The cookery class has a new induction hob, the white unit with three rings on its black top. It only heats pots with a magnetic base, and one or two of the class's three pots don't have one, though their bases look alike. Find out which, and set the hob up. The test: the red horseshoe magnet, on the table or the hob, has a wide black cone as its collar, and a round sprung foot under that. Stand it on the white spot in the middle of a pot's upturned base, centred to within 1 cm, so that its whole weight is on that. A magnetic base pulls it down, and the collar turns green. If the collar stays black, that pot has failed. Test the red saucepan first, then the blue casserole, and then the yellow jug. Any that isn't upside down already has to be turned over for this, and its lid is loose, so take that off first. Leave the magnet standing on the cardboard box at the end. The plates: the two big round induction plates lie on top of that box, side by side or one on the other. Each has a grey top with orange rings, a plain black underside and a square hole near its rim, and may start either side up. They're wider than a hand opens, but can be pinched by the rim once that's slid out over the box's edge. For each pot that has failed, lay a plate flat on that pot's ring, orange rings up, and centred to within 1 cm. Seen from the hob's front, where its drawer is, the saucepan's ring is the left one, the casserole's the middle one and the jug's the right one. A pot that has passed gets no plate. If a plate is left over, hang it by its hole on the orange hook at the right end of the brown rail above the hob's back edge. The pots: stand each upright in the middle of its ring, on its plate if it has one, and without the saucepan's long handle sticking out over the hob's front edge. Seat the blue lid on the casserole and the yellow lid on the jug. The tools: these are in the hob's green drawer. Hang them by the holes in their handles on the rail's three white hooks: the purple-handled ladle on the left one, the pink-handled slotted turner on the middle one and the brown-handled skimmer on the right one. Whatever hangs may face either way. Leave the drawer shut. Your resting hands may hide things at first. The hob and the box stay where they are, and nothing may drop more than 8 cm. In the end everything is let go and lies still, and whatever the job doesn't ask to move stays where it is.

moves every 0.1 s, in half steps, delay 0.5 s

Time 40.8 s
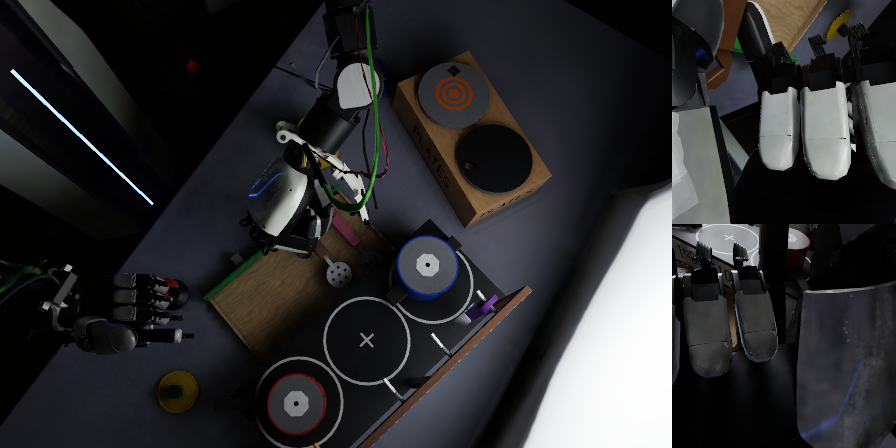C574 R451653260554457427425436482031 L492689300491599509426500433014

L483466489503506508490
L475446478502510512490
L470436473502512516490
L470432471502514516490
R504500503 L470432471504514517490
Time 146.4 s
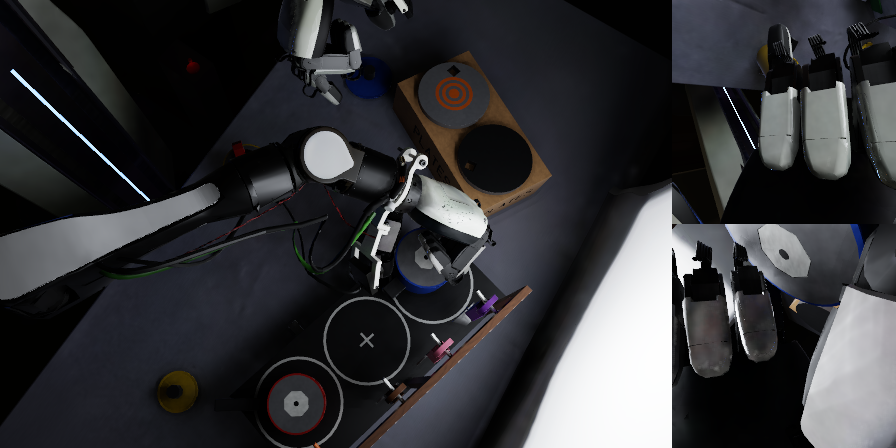C574 R531675284499600501400499497078 L510656350521594527444534424090

R501496496
R501496496
R501496496
R501496496
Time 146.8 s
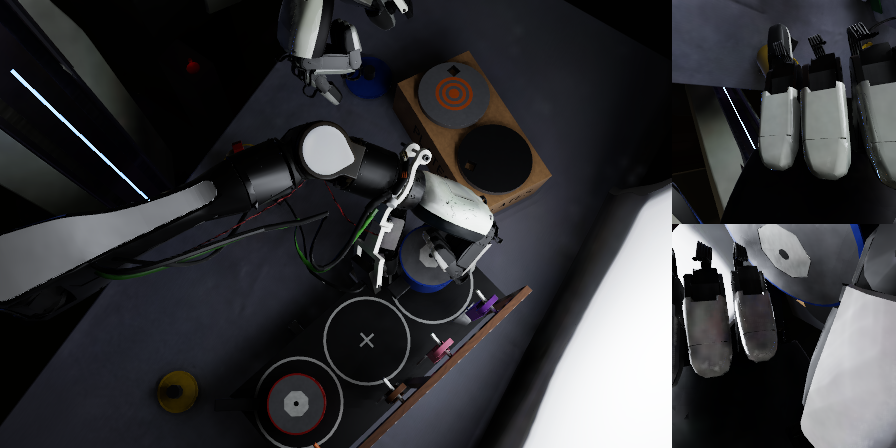C574 R532672284500600501400500497078 L510656350521594527444534424090

R501496494
R501496496
R501496496
R500496498
R500496498
R492492497499500496490 L499506494501500504500
R482488497497498492490 L499510490502500510500
R458480496494496485490 L499516480507502523500
R438474495493496479490 L501520468505504531500
R426470493491494476490 L500512462504502531500
R421470490489494476490 L497504465504498531500
R433478490493496481490 L496500471502500527500
R432478492493496481490 L494492473500500526500
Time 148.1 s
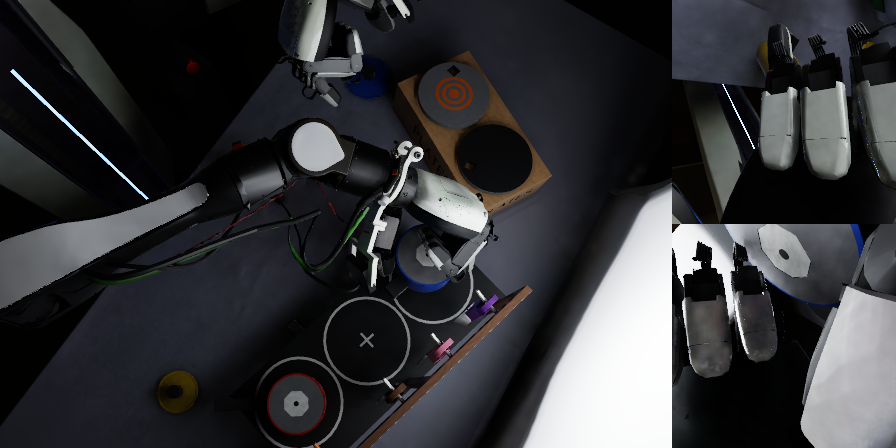C574 R530670284505600500400505496078 L509657350515595528443532424090

R428474493491496476490 L492484471498498528500
R430472492491496476490 L492482471496498524500
R428474493493496477490 L492482471496498524500
R426472493493496477490 L491478468496498528500
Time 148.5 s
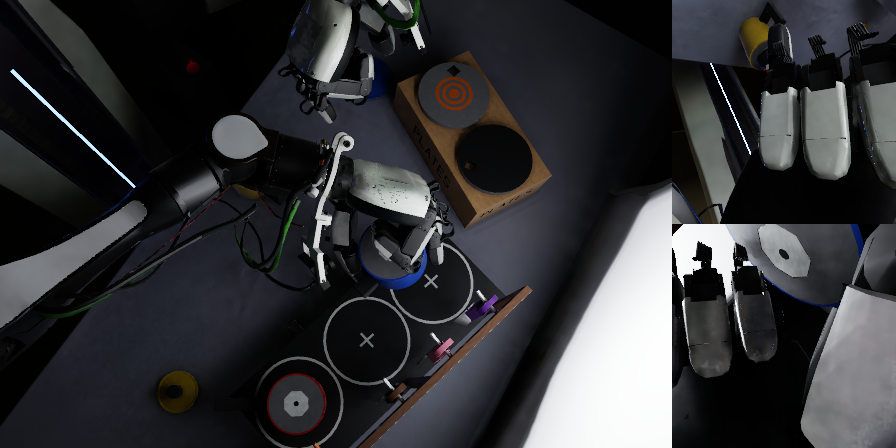C574 R518664284522597495403522492078 L509659343496595530437521425090

R430474492493496479490 L492480471496498526500
R430476494493496479490 L492480471496498526500
R427474491491496476490 L490480470498498528500
R430474494493498477490 L492482471498498526500
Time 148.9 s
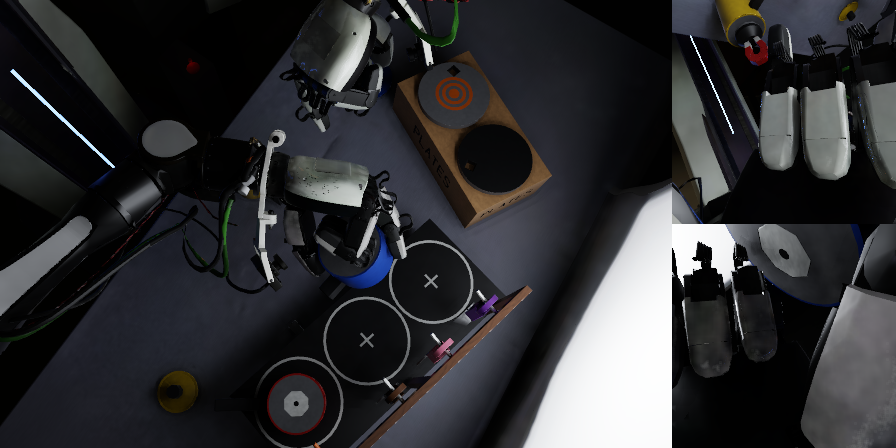C574 R506659284538592491408537488078 L507657339479593529436509424090

R430474492493498477490 L492482471496498526500
R428474493491498476490 L490480470496496530500
R434478492493498481490 L492482473498496526500
R443484492496498483490 L491478468498498528500
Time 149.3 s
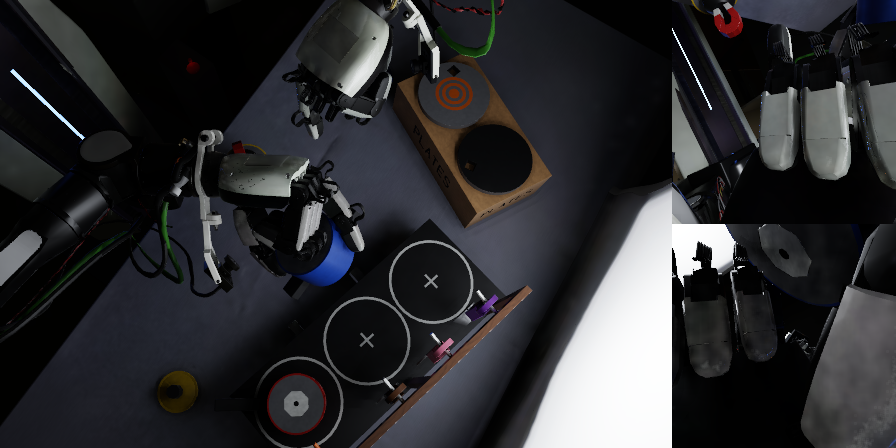C574 R495654283552585489415550483078 L505653334464589526436497423090

R447482492494498483490 L487474462495498536500
R465486493496500489490 L486472458494496540500
R485498494 L486472458496494540500
R497500495 L486472458496496540500
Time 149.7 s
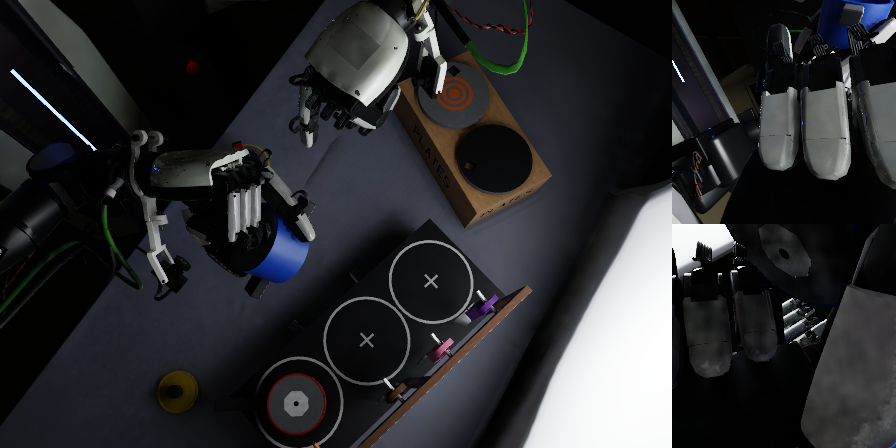C574 R481647283568572487427564477078 L503648328445580523441482422090

L486472456496496540500
L486472456496496538500
L486472456494496538500
L486472458494496540500
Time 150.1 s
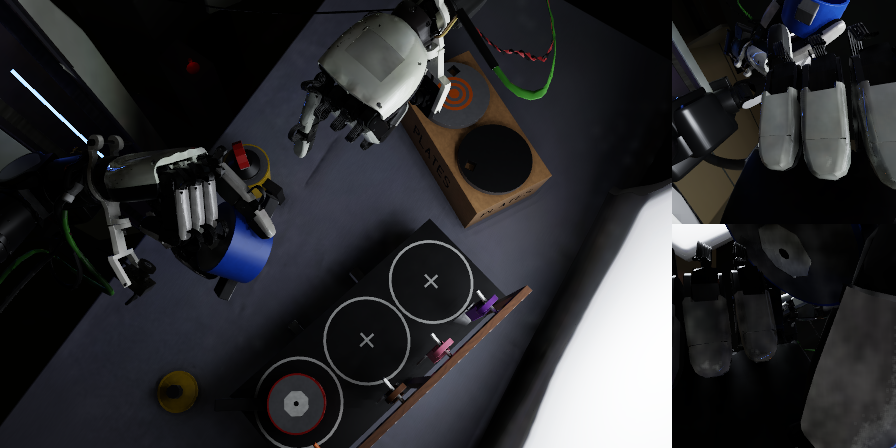C574 R473645283574565486434570474078 L501644322429568520448468421090

L484474457496496540500
L484478457496494540500
L482484457496494540500
L480504457498494538500
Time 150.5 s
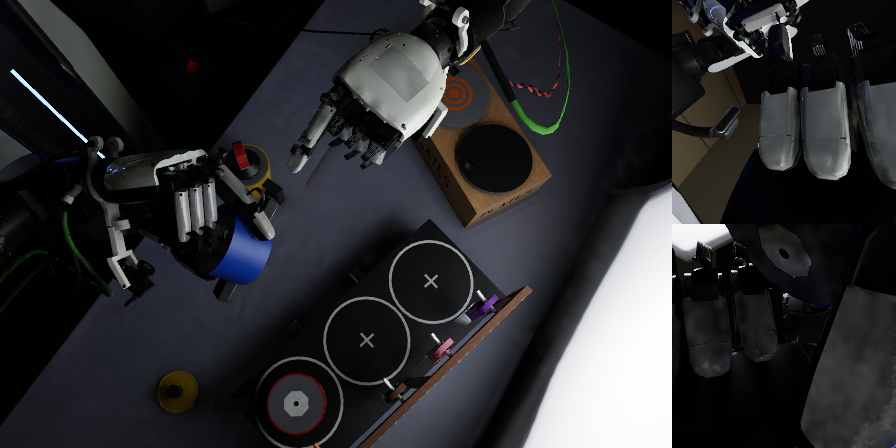C574 R473645282574566486433570474078 L498637313411544515463452421090

L476520456500496538500
L470540455504496539500
L468552455504496541500
L468556455506494541500
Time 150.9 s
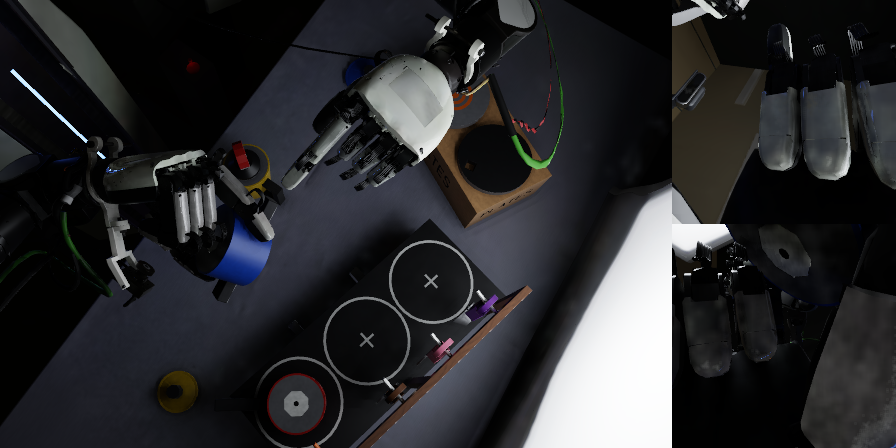C574 R473645282574565485433570474078 L495631306402518511480441422090

L470552459505496537500
L478536472504498525500
L483528475503496521500
L487526478501496520500
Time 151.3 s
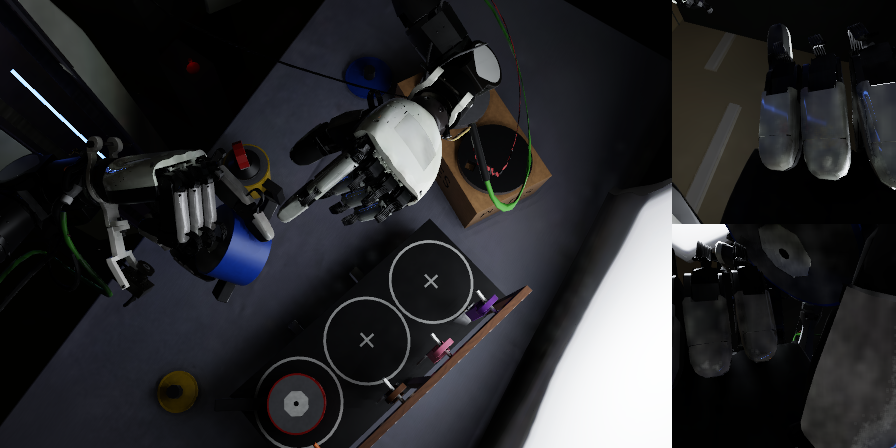C574 R473645282574565485433570474078 L491633299400495508497438422090

L487526480501496518500
L485526482502498514500
L488518488502500510500
L494514489501498510500
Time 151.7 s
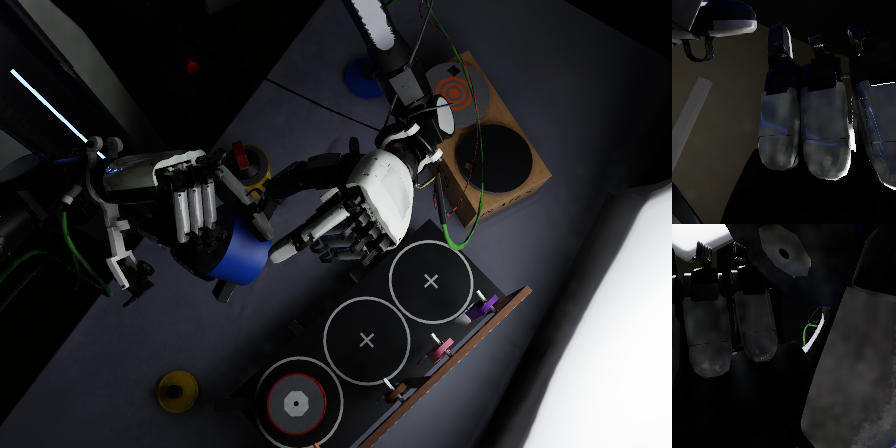C574 R473645282574565485433570474078 L485643291405470504514442419090

L495512491501498508500
L495514491503498508500
L493512491503500508500
L493512491501500508500
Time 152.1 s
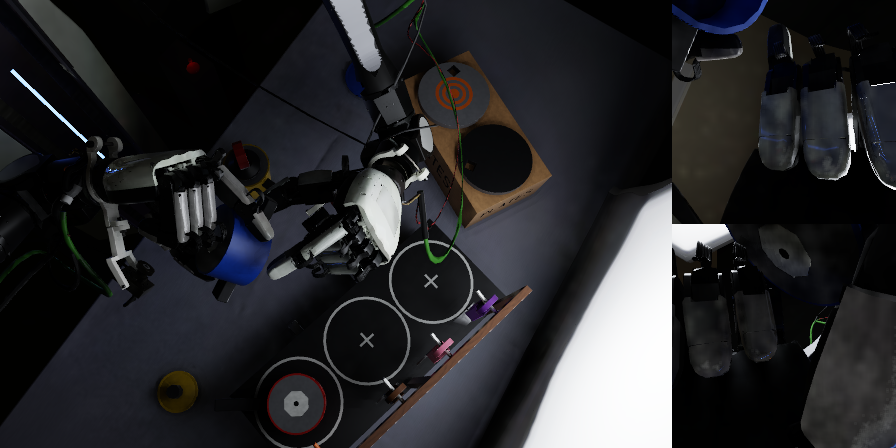C574 R473645282574565485433570474078 L483647288408461502522445419090

L493512491501498506500
L495510495
L498506500
hold
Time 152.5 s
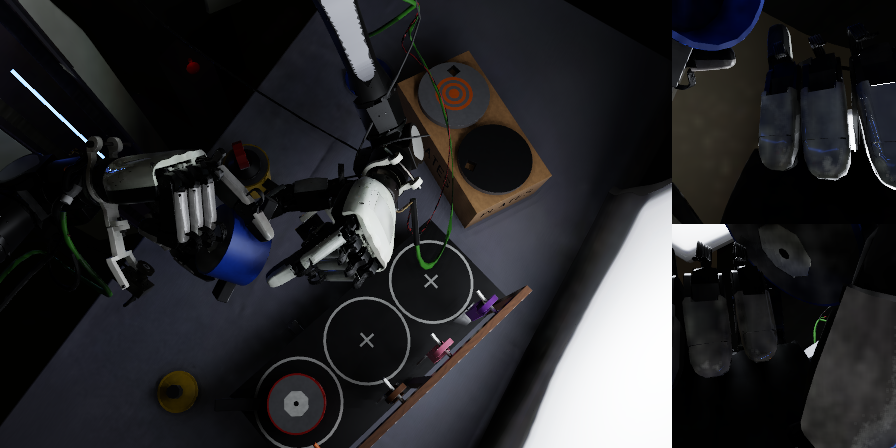C574 R473645282574565485433570474078 L482649286410456501526447419090

hold
hold
L488500498498500500500
L476496496496502497500
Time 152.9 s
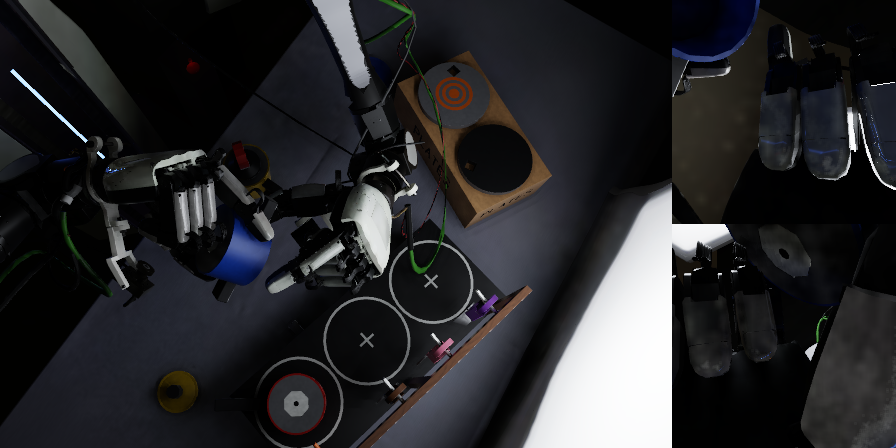C574 R473645282574565485433570474078 L482650285412453500528448419090

L470492496
L472492498498502498500
L478490499
L484490500
L486494498498502498500
L492496499
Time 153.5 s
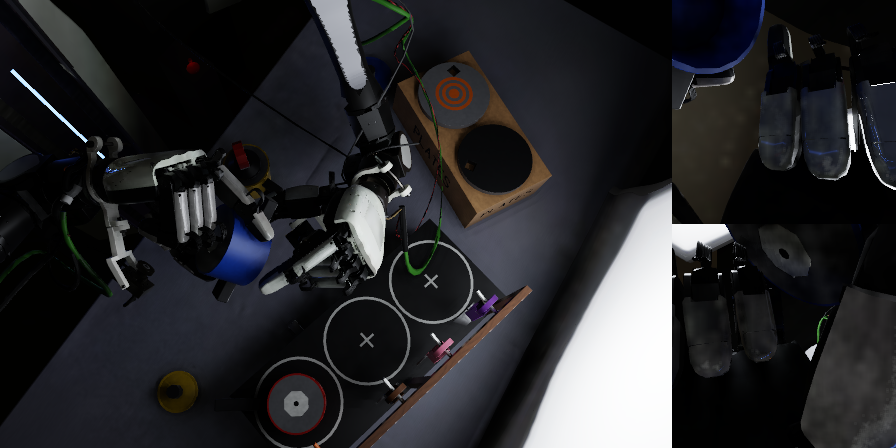C574 R473645282574565485433570474078 L479650285412453501527447420090

L492496497
L490494499
L486494498
L490494499
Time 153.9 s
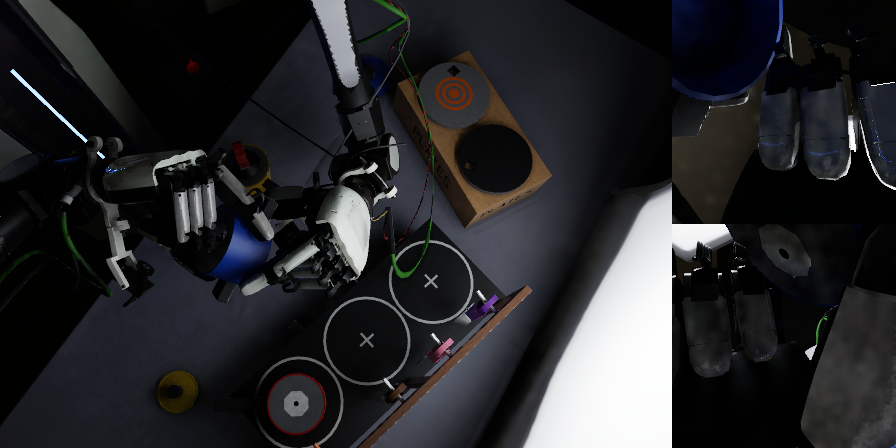C574 R473645282574565485433570474078 L475649284411454502526446420090

L496496499500500500460
L500498500500500500460
L502498500500500500460
L500498500500500500460
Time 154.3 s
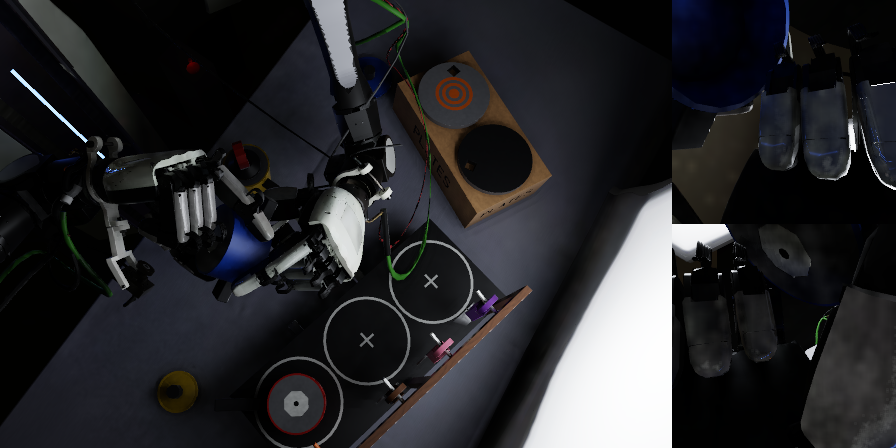C574 R473645282574565485433570474078 L473649284411455502526445420090

L500500500500500500460
L500500500500500500460
hold
hold
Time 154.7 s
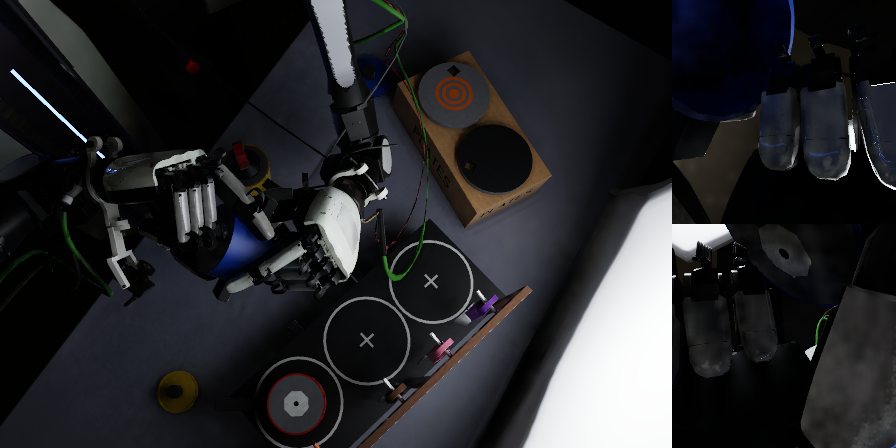C574 R473645282574566486433570475078 L472648284411455502526445420079

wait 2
R500500500500500500521
R500500500500500500521
R500500500500500500517
R500502502502500500510
R500502502500500502507
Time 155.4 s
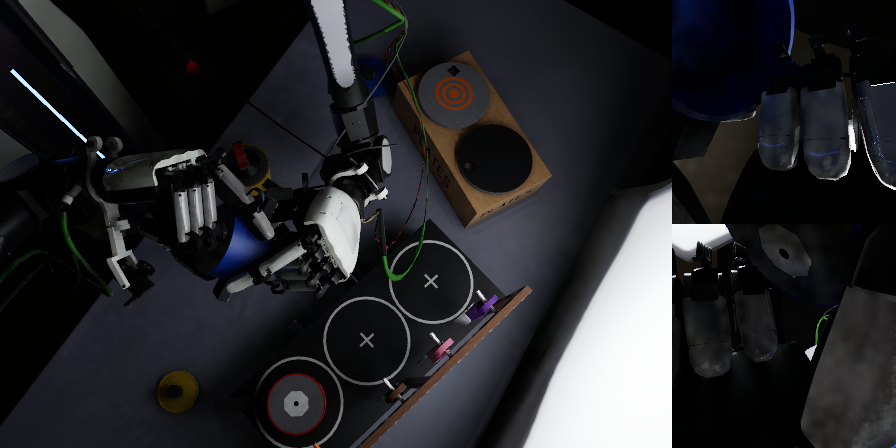C574 R473645282574565486433570475078 L472648284411455502526445420078

R502502502500500502505
R502504502
R500504502
R500504502
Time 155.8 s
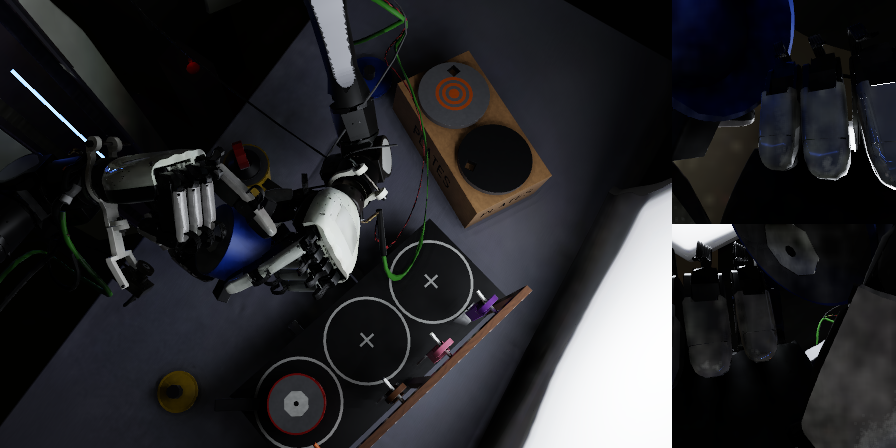C574 R473644282575565486434570475087 L472649284411455502525446420078

R495500503 L508504489
R493498507 L513512478
R480490513 L525524457
R469482516 L529532444
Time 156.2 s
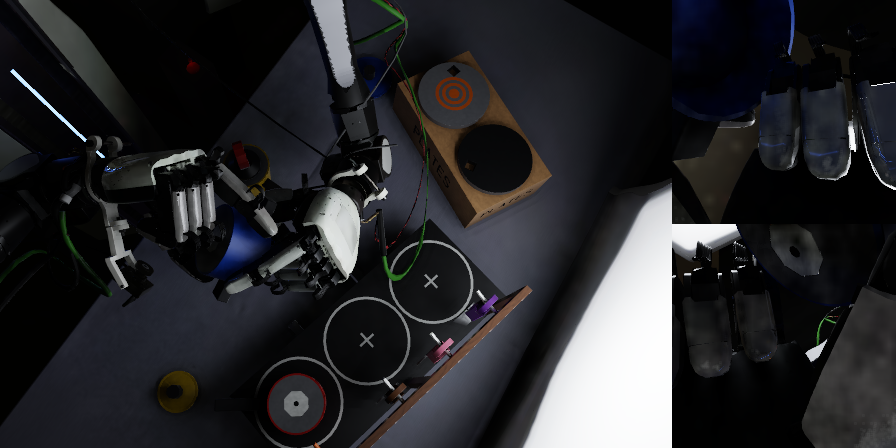C574 R473644282575565485434571475090 L472649284411455502525446420078

R476488513 L520522459
R468494499507504505500 L516520472499498492490
R452496485509508509500 L521520481498500488490
R444504465510514512500 L523516493497496479490
R445512449512518514500 L517510509496496473490
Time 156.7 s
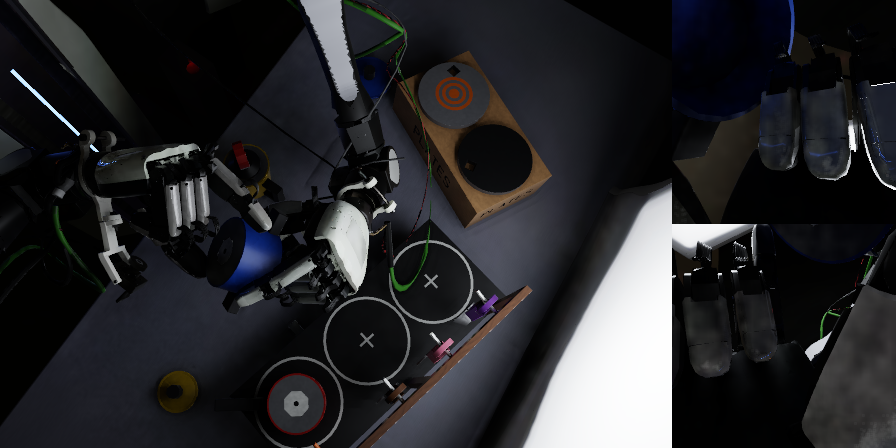C574 R472643283575565485434570474090 L475651281411454502526446420078

R453518447510518514500 L509504520497500477490
R454516443508518513500 L513502524497498477490
R454518443510520514500 L512502528496498473490
R451518438510522516500 L511500532496498473490
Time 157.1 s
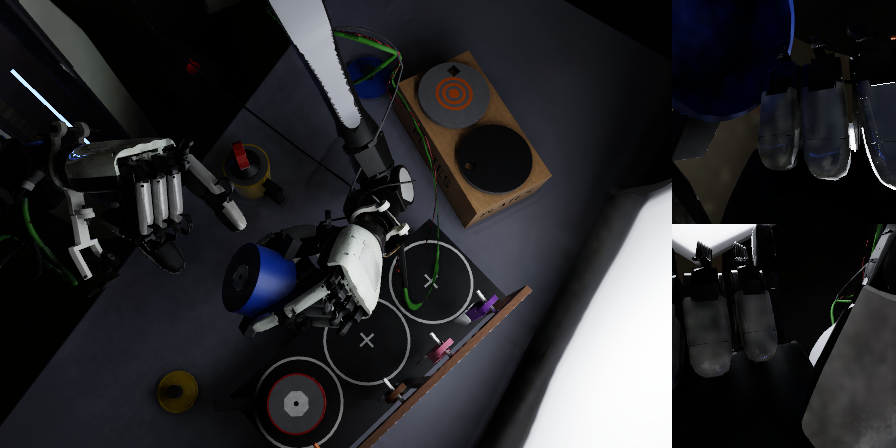C574 R464640282572568485431569480090 L479656274409459502523445420078

R453518438510520514500 L511498532496498475490
R451516436510520514500 L511498532498498475490
R451516436508520515500 L509500532498500473490
R451516436508520515500 L509500532498500473490
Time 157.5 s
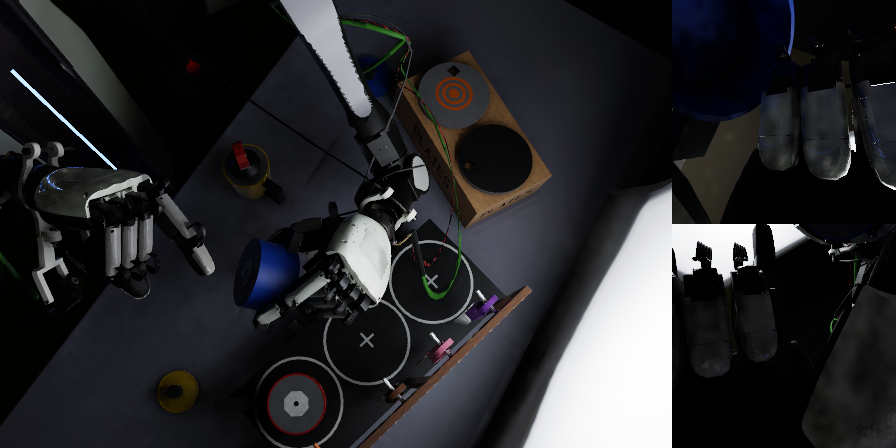C574 R456643274566574484425565492090 L481658276404473501516440421078

R451516436508520515500 L510500530498498473490
R451514434508520517500 L510502530498498475490
R451514434508520515500 L509500532498498473490
R451514434508520515500 L511502532496498473490
